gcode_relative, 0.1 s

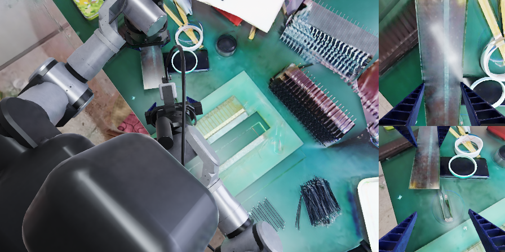R 313 183 69, 42 57 -71, 80 -60 0, 94. L 400 358 55, 11 13 -98, 78 -63 0, 65. Camera 124 -61 1057, 17 15 -97, 67 -74 0

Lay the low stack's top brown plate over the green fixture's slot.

T1 G91 G1 X0.0 Y0.0 Z0.0 A0.0 B0.0 C0.0 S93.7
T2 G91 G1 X-2.1 Y-13.0 Z-0.3 A-0.2 B-0.2 C0.9 S24.4
